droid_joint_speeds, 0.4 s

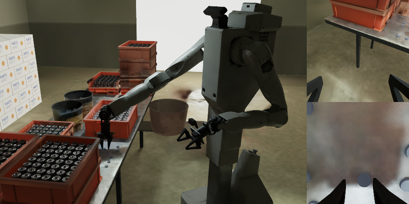R joints -51 -15 53 31 12 -32 57, 756 -183 18, 9 17 -98, 87 -50 0, 36. L joints -32 4 3 -126 5 27 0, 440 248 191, 93 1 -38, 1 -100 0, 89. Torso joints -181. Base. Camera 1105 1447 919, -36 -87 -34, -92 38 0

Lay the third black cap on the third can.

[-0.01, 0.00, 0.00, 0.00, 0.00, 0.01, 0.00, 0.59, 0.00, 0.00, 0.00, 0.00, 0.00, 0.00, 0.00, 0.01, 0.000, 0.000, 0.000, 0.000]
